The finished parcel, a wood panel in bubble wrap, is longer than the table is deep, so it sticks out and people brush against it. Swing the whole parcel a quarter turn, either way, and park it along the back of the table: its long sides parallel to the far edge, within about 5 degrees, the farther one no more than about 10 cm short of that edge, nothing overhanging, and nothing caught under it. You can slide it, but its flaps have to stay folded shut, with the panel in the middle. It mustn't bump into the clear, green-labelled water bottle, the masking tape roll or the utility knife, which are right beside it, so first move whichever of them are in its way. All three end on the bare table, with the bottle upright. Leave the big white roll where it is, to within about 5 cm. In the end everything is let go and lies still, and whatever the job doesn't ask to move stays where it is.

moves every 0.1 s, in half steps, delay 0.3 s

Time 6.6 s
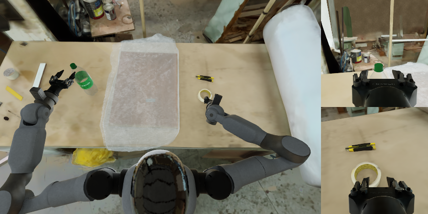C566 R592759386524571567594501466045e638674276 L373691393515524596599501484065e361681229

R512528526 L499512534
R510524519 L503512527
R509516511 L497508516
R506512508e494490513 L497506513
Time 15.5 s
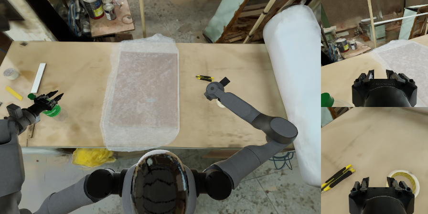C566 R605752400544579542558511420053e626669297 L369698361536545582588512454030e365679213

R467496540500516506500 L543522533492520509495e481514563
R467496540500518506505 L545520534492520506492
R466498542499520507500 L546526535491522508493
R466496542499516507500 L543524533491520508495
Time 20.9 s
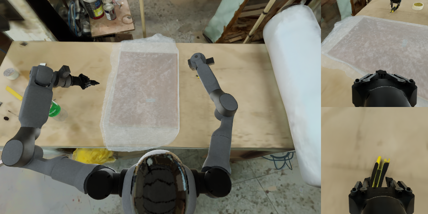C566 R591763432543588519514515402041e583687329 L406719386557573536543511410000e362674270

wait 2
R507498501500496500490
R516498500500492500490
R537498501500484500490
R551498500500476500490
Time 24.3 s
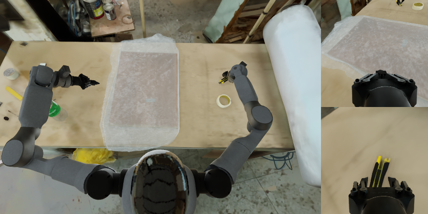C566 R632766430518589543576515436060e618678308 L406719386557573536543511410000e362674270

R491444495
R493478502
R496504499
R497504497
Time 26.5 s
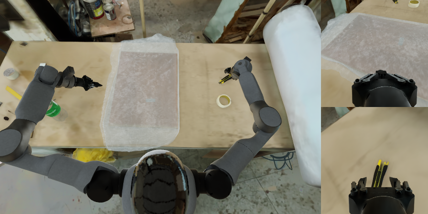C566 R631754429518589543576515437063e620674306 L410723385558575531539508408000e366651272

L474464512508492497500e525434490
L481468510508492497500e525434493
L474464512510492498500
L472462510510492498500
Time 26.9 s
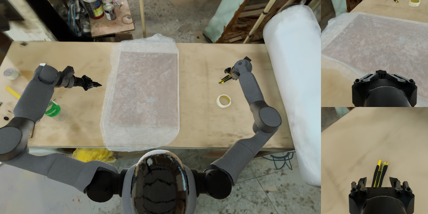C566 R631754429518589543576515437063e620674306 L409723385558575531539508408000e368647273

L474462512508490497500
L481468510507492498500
L483482504
L489494501
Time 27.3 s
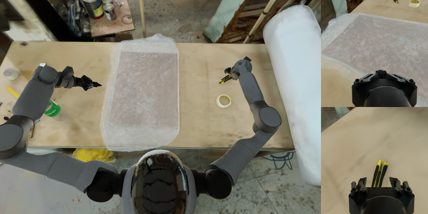C566 R631754429518589543576515437063e620674306 L408721386558574534541510409000e370643273

L494498500
L497496500
hold
hold
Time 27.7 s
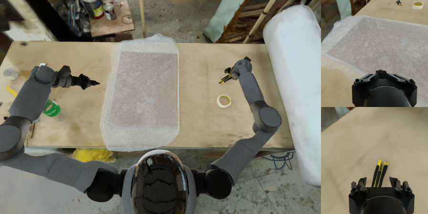C566 R631754429518589543576515437063e620674306 L406719386557574536543511410000e370641272

hold
hold
R490500499501498501500 L498504496499502501500
R479500500503496500500 L495508490497502503500
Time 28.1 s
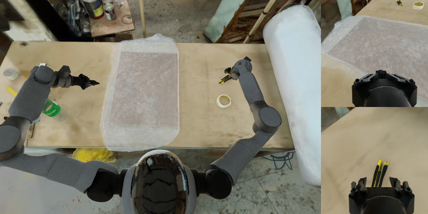C566 R630755429518589543576515437063e620674305 L406718386557574536543511410000e370640271

R455498500506492500505 L491516484495502506500
R435498498506488500505 L490520478492500506500
R450498499504490501500 L496512483495500503500
R449496500506492500505 L495514482495502506500
R442494499507490498505 L491518476493502507500
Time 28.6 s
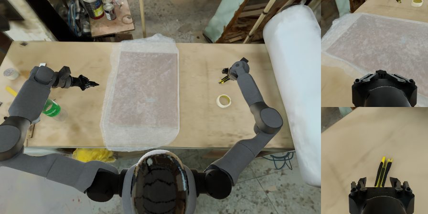C566 R621755428515587546579517441067e622674304 L405721383555577533542510410000e371640271

R422494498506486500500 L490522472492502509500
R423494499507486501506 L488526468491502508500
R425494500508488499505 L488530465489504509500
R423496499508488499500e499488501 L486532464489504512500
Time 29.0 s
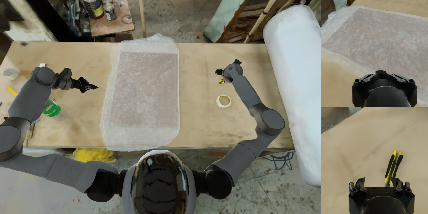C566 R609755428512585550583519448073e623673303 L403725379551581529540508409000e371638271

R452496500504490501500e499486501 L493516478493502507500
R453498499503490500500 L493518475492502506500
R442496499506490500500 L487528467489502509500
R422498498508486499500 L485534460488502513500
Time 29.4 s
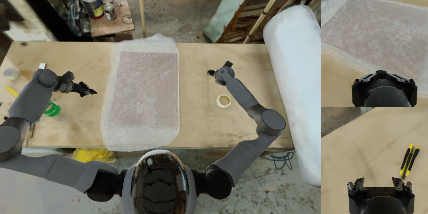C566 R597754428508583555587521455077e623673303 L401729374547585524538505408000e371637270

R419500498508486499509 L486532458488502513500
R420502496506486500509 L486532458488504513500
R418500496506486500506 L485534457487504512500
R450498499503492500500 L493520475492502506500
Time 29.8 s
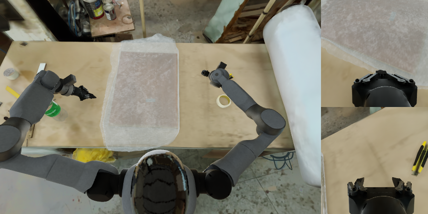C566 R585754428505580559590523462079e622672304 L398735367540590517537501407000e372635270

R450500499504490501505 L491522474492502506500
R438498501507490501505 L485530465491502510500
R419500498508486499500e481490518 L483536459488502513500
R416498498507486498505e479488521 L486532461488502511500
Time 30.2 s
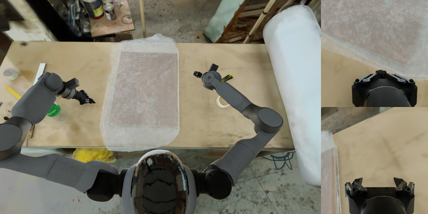C566 R574754427500579562592524469086e620672306 L396740361534593510535498406000e374633271

R425496497507486498500 L488530462488504511500
R422496498506486500500 L486532461488502511500
R453500499503492500500 L493518475493502507500
R450500499506492500505 L493516481495502506500
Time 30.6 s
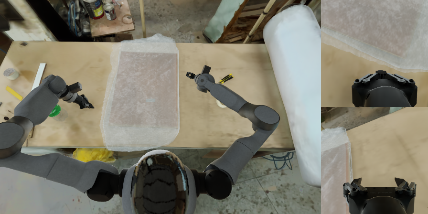C566 R556753427494575566595525479093e617671309 L392747352526597501533492406000e375632272

R441498501507490501505 L492518479493502507500
R426500496506486500500 L490520475493502507500
R450498499504492498500e481488515 L493516481495500506500
R460498500504494501500e482486514 L495512488495500503500
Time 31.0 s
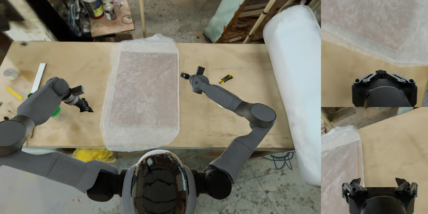C566 R547754426491573567596526485097e614671311 L391750349521598497533490406000e376631273

R465498501503494500500 L495510490496502504500
R469498499503494500500 L495508490
R472496502503494500500 L498506490497500503500
R480498501 L495506490
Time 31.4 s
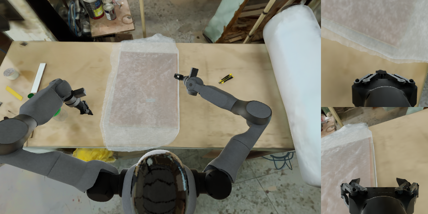C566 R537754426487572569596526491098e611671314 L390753346518598494532488406000e377630274

R482498500503496500500 L495506493
R490498502 L497504495
R489500501 L498504496499500501500
R489500501 L498506496
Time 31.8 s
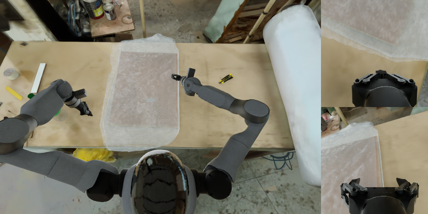C566 R534753426485571569596526494098e609670315 L389753344517598493532488406000e377630274

R487500502501498499500 L497506495497500503500
R487500502 L498506493
R490500502 L497504495
R496500502e496488502 L498502496
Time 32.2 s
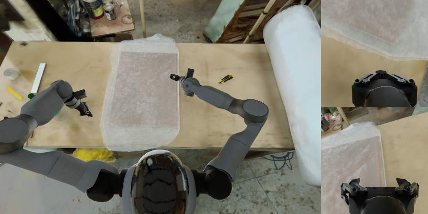C566 R532753426485570569596526495098e608670316 L389754344516598492533487406000e377630274

Re497488500
R500496503
R500496503
hold
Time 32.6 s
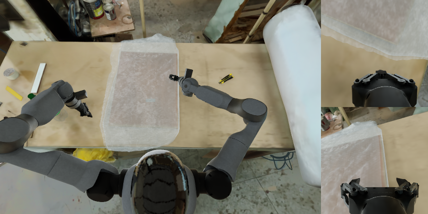C566 R530754425485570569597526495098e607670317 L389755343515598492532487406000e378630275

hold
R499504501 L501506499
R497510500 L504512498
R493522499 L508524494
R490532499 L512530492
R487538499 L515534489
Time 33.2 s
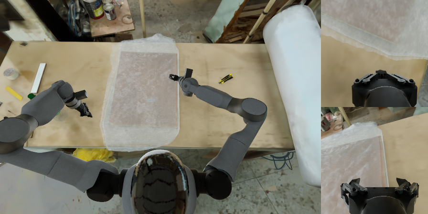C566 R530754426485570570596526495098e607670317 L389755343515598492533487406000e377630275

R487538499 L515534492
R484530500 L517524493
R482522500e480496514 L518514495
R477514501e477490514 L520506499
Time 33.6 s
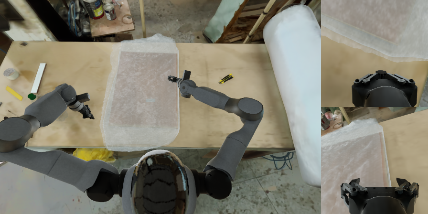C566 R528760426484570570596526495098e604672319 L391762341515599492533487406000e377632276

R477508501 L520504499
R477504501 L521500500
R472502499 L520500502
R467502498500496503500 L518500500
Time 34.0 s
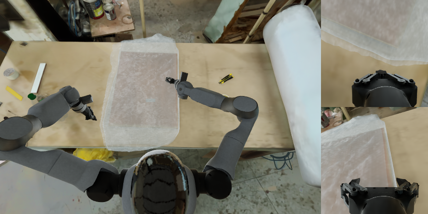C566 R525763426486570570597525495099e600672322 L394764341515598492533487406000e377633277

R463502497500494503500 L517500496
R459500498502492504500e479488511 L515498495
R456498498502492504514e477484511 L512498495
R450496499500490503500 L511498491
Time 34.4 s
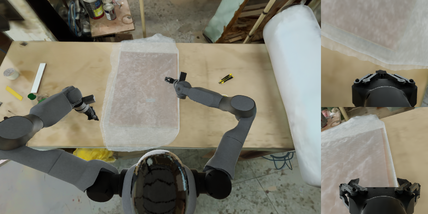C566 R524764427487570570597524493102e598672323 L398764340515598491533487406000e377632277

R448496499500488503500 L511498488500502500500
R445496499500488506500 L513500482499504499500
R443496501502486507500 L516500476497504497500
R439496502502486504500 L522500472497506495500
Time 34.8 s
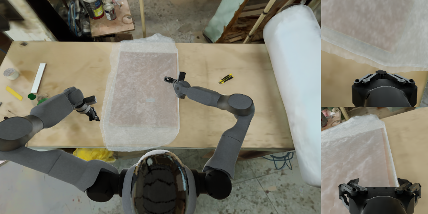C566 R523764429487570570597523495103e596671324 L399764339514599492532488406000e377632276

R439496502502486504500 L526502467497508495500
R436496502502486504500 L532502461495508493500
R434498503502486507500e470494513 L538502457493510493500
R434498503500484506500e470492513 L542502452492512491500
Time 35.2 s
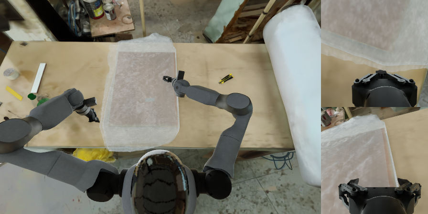C566 R520764431484570570597523499103e594671325 L399763336514599492530488405000e377631274

R432496501502484504500 L547500450492512491500
R431498500502484504500 L551500446491512489500
R429498499502484504500 L551500446492512488500
R428498497500482506500 L551500446492514488500
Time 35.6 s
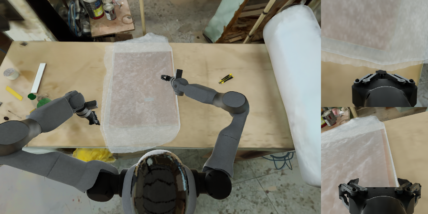C566 R515764434480569570597524504103e590670327 L401764330514598489525486404000e376630272

R426500496500482506500 L548500449492514488500
R426500496502484507500 L552500447492512488500
R426500496502484504500 L554498449493512486500
R425500495500482506500 L554498451493514486500
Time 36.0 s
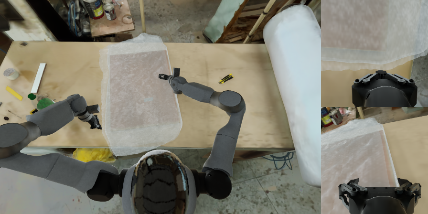C566 R509764437475567570597524511103e586672329 L406764322516597484516481403000e376629270

R426500493500482506500 L551498454495514488500
R427500492500484506500 L551498457495512488500
R426500490500484506500 L547500456495510488500
R423500490500482506500 L532500467495508490500
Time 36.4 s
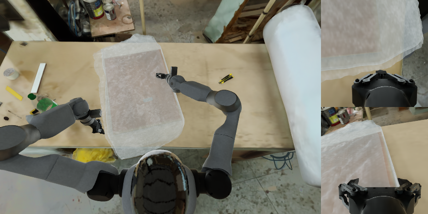C566 R504764440471566570596524517103e583673330 L412764315520596480508478403000e376629269

R421500489500482506500 L532500467495508490500
R421500486500484506500 L539498465494508489500
R423500485500484506500 L546498463493508486500
R422502482500482506500 L549498466493506486500
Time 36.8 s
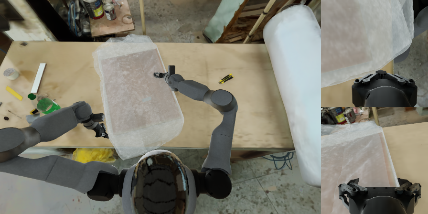C566 R498764442467565569594524523103e579674331 L418764309524594476501475403000e375630268

R424502483500482506500 L549498469493506486500
R424502481500482506500 L552496471495506485500
R425504479499484504500 L552494474496506483500
R424504478499484504500 L552494477495506482500
